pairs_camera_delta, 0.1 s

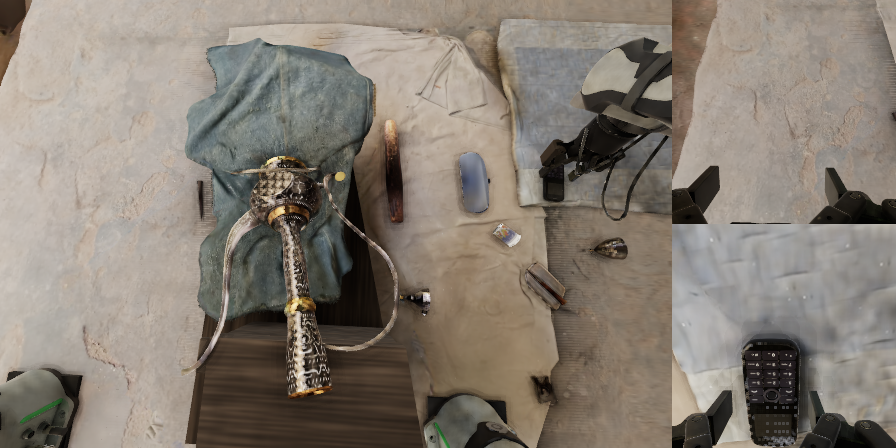R 537 -119 678, -1 45 89, 99 13 -5, 66. L -713 -16 330, 5 -27 96, 100 3 -4, 88. Camera 685, -2 -20 -98

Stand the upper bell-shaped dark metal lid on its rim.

R: position x=+0 y=-3 z=-13 rotation rx=+0.0 ry=+0.1 rz=+0.1 grip=+1
